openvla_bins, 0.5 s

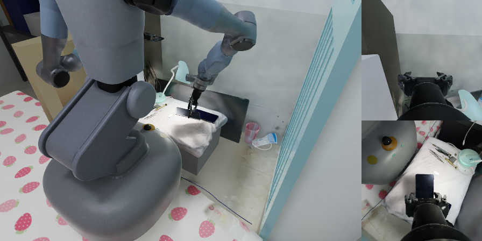R 46 -42 1262, -30 75 59, -2 -62 78, 77. L -138 -505 1277, 63 -28 73, 76 42 -50, 104. Camera 905, 1 -78 -63

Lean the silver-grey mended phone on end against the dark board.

137 123 131 130 145 154 151 128 128 128 128 128 128 255
